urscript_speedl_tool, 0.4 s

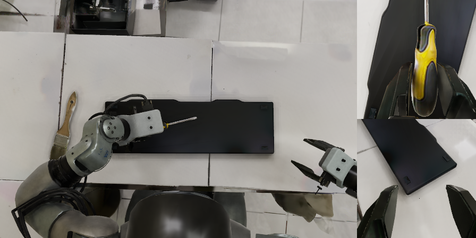R 273 764 -14, -69 58 44, 54 1 84, 50. L -80 806 43, 47 88 8, 20 -2 -98, 25. Camera 878, -1 100 8, 100 1 0

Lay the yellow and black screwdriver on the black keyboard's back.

speedl(in_tool([0.000, 0.000, 0.000, 0.00, 0.00, 0.00]), a=5) # right
rq_move(99) # right
speedl(in_tool([-0.025, 0.000, 0.054, -0.01, 0.01, 0.02]), a=5) # left
rq_move(255) # left
